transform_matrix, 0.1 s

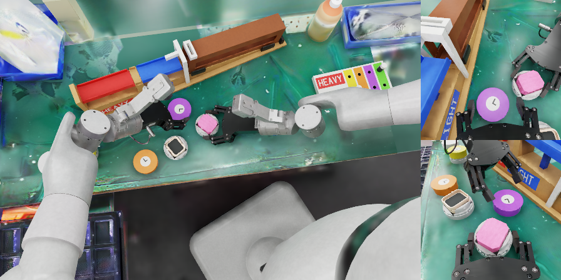R 408 -12 14, 55 73 -41, 80 -60 0, 62. L 482 47 53, 4 -74 -67, -100 -6 1, 70. Camera 192 124 948, 19 -12 -97, -53 -85 0
right matrix: 0.245 0.798 0.550 0.408 0.323 -0.603 0.730 -0.012 0.914 -0.001 -0.405 0.014; gripper: 0.062
left matrix: 0.054 -0.998 0.038 0.482 -0.667 -0.064 -0.742 0.047 0.743 0.014 -0.669 0.053; gripper: 0.070

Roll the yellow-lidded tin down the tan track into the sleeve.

right matrix: 0.247 0.797 0.551 0.408 0.322 -0.603 0.729 -0.012 0.914 -0.002 -0.406 0.013; gripper: 0.071
left matrix: 0.098 -0.993 0.073 0.489 -0.710 -0.121 -0.694 0.068 0.697 0.016 -0.717 0.077; gripper: 0.071
